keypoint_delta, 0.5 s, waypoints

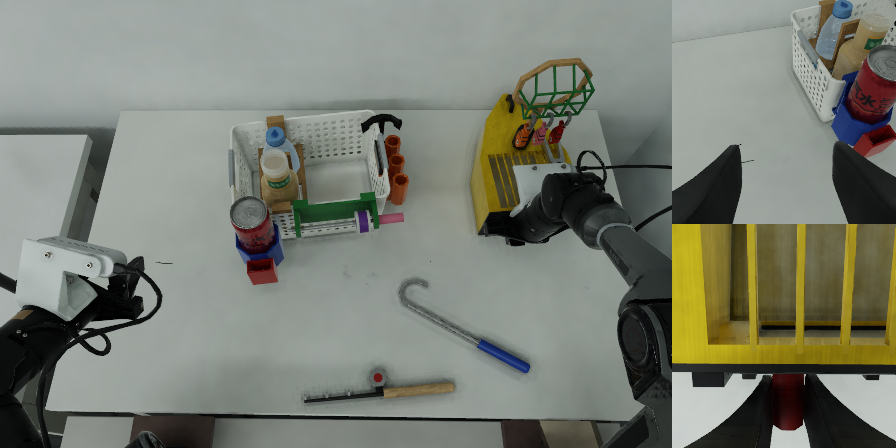R 288 803 368, -1 98 18, 100 0 8, 15. L -290 587 239, 19 58 79, 97 0 -24, 49. Camera 854, -2 90 44, 100 3 0

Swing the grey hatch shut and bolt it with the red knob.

R499500500484500498513500501 L500500500496500501504500499
